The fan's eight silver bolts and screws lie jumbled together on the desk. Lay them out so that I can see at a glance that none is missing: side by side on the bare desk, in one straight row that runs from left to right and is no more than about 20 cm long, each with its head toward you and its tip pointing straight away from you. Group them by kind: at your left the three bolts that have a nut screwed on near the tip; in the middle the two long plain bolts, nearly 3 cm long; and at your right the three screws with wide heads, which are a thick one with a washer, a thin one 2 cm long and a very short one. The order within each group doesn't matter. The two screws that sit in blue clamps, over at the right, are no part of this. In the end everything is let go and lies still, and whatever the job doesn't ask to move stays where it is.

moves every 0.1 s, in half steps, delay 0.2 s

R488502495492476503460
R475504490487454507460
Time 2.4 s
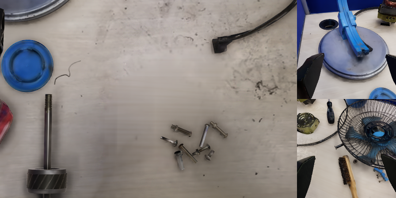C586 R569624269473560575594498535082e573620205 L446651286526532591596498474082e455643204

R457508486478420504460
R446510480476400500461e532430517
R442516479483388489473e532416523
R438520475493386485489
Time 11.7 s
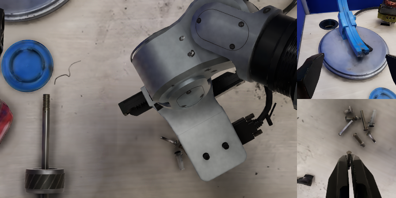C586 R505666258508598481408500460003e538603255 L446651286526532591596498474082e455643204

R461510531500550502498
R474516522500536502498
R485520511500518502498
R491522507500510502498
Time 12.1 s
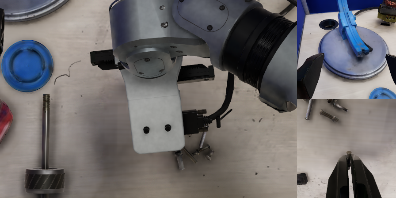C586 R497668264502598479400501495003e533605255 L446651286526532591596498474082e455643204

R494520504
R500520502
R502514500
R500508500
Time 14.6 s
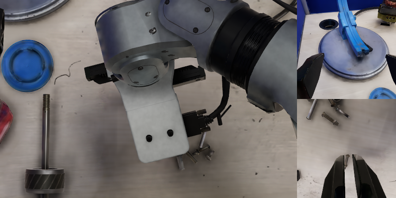C586 R497666260508598481407500463009e530604255 L446651286526532591596498474082e455643204

R520498452500396500500
R515500459502408500500
R508502473502434502500
R504504480500454502500
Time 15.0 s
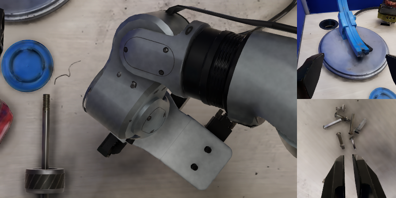C586 R500666252518598488441500419009e527604255 L446651286526532591596498474082e455643204

R501510492500478502500
R500514496500490502500
R498510500e496496500
R496504502e496488502
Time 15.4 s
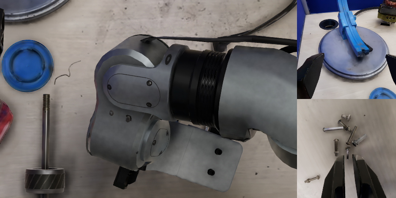C586 R501668249520598493464501407009e526606254 L446651286526532591596498474082e455643204

hold
hold
hold
hold
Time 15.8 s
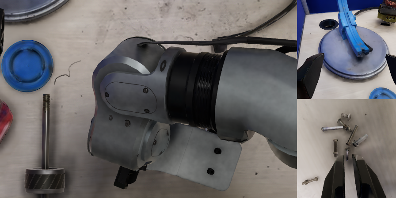C586 R501669249520598493464500407009e526606254 L446651286526532591596498474082e455643204

hold
hold
hold
R504502500500506500500
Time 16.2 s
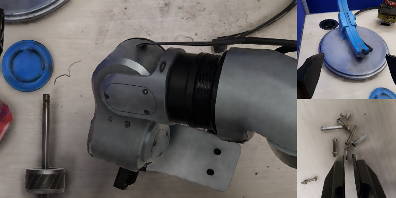C586 R501669249519598493465500406009e526606254 L446651286526532591596498474082e455643204

R506504499500512500500
R504508498498512500500
R501512494498506500500
R502514496
R500514500e492496501
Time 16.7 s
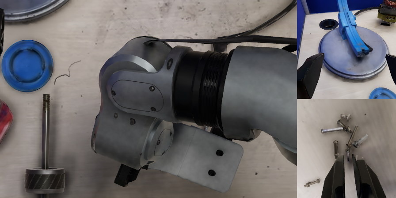C586 R501670249519598492460500408009e527605254 L446651286526532591596498474082e455643204

R498512500e490494501
R500512500
R500510496
R500506498
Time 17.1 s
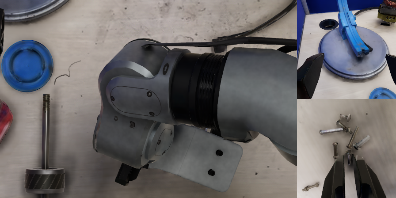C586 R501671249519598492460501408009e526605254 L446651286526532591596498474082e455643204

hold
hold
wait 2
R500502498498502500491
R500502498498502500491
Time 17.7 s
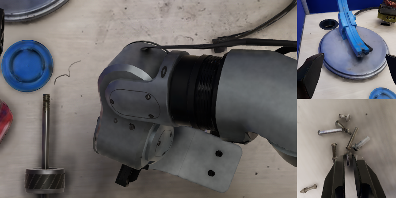C586 R501672249519598492460500408009e526606254 L446651286526532591596498474082e455643204

hold
hold
hold
R502494500
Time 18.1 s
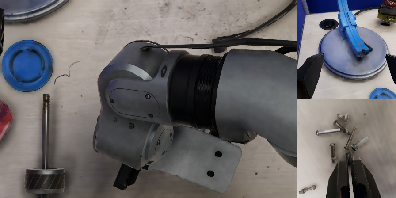C586 R501672248518598491460499408003e526605254 L446651286526532591596498474082e455643204

R502484500
R502474500
R500468496
R500478496
R500490496
R500496496
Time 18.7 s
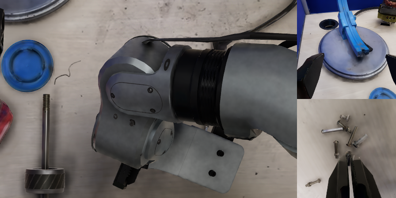C586 R501668249519598492459500409003e527603255 L446651286526532591596498474082e455643204

hold
hold
hold
hold
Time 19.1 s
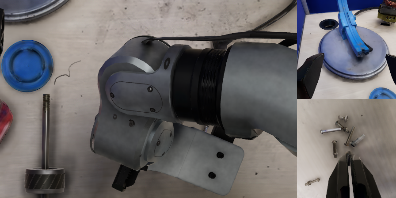C586 R501668248519598491459500409003e527602255 L446651286526532591596498474082e455643204

hold
hold
hold
R513494511500518500498
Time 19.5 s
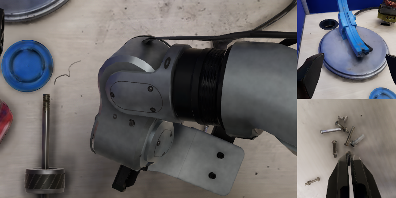C586 R501668248519598491459499409003e527602255 L446651286526532591596498474082e455643204

R526488520500534500498
R543490531500558498498
R549494532500572500498
R553498536500582500498
R553500536498582500498
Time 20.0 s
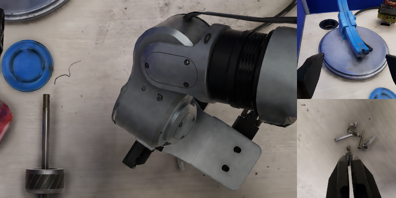C586 R508666254516598487434501425003e536600256 L446651286526532591596498474082e455643204

R551502536498582502498
R554502540498582502498
R549506538500576500498
R541512535500566500498
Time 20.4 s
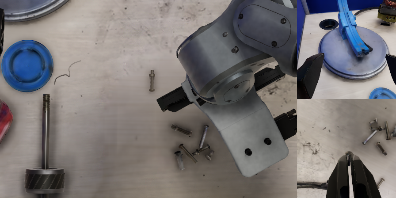C586 R517665259508598481408500460003e546599255 L446651286526532591596498474082e455643204

R530518526500548500498
R522518520500534500498
R509522511500518500498
R507524507500510500498e500524496
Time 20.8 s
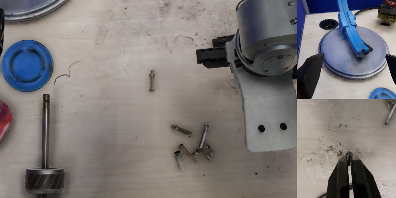C586 R524667264502598479400501495003e553599252 L446651286526532591596498474082e455643204

R502524504e498522496
R501516506
R501508508
R500506504
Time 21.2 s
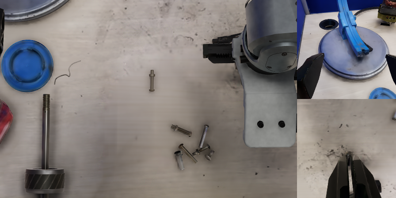C586 R525671264500598478400500501003e553602252 L446651286526532591596498474082e455643204

R498502502502500500514
R498502502502500502509
R498502502502500502505
hold
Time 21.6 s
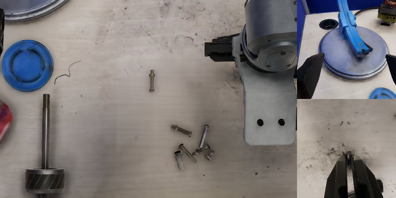C586 R525672265501598479400501501009e553603252 L446651286526532591596498474082e455643204

hold
hold
hold
hold
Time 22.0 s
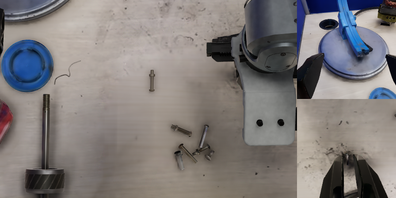C586 R525672265500598479400500501011e553603251 L446651286526532591596498474082e455643204

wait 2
R500492500
R502484500
R500474500
R496468500
R481470490498476500500
R466474479498452500500
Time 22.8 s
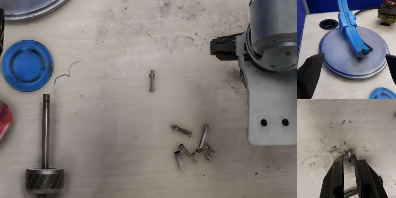C586 R526670265500598480400500501011e553602251 L446651286526532591596498474082e455643204

R449484464498420500500
R444492457500400498500
R440498453500388498500
R442498455500386498500
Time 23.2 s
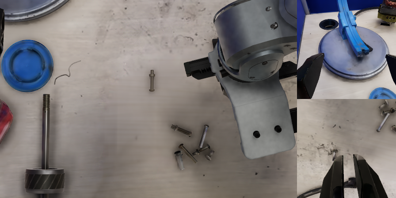C586 R518666261508598480407500463011e547600254 L446651286526532591596498474082e455643204

R449500462502398500500
R457502468502412500500
R470504478502438500500
R479506486502456498500
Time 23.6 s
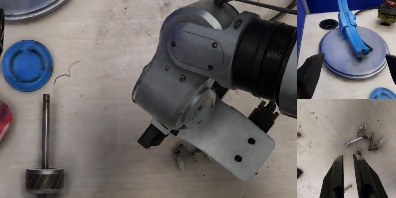C586 R507667253517598488446499416011e535602256 L446651286526532591596498474082e455643204

R490512497502476498500
R496518498500488498500
R500514502
R500506502e496494500
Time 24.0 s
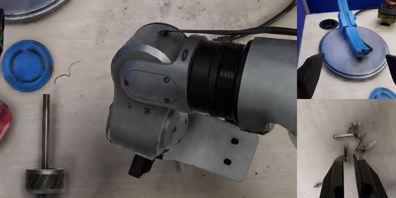C586 R505668251519598492463500407011e529604255 L446651286526532591596498474082e455643204

Re496490502
hold
R502502496
hold
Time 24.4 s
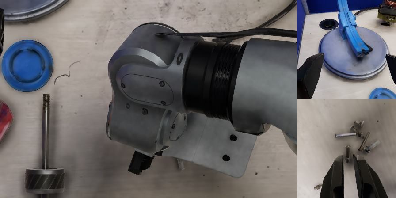C586 R504669252519598492463500407011e529604255 L446651286526532591596498474082e455643204

hold
hold
hold
hold
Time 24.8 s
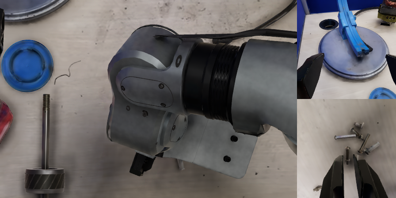C586 R505669252520598492464500407011e528604255 L446651286526532591596498474082e455643204

hold
R502504502
R506508503
R506514505
R502516504
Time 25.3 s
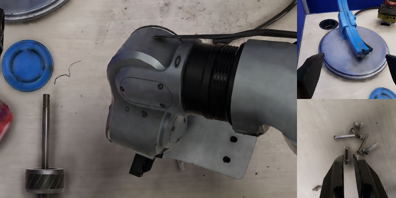C586 R505670251520598492464500407011e528604255 L446651286526532591596498474082e455643204

R500514504e496490502
R500512502e494486504
R504510504502502500489
R504508498500502500489
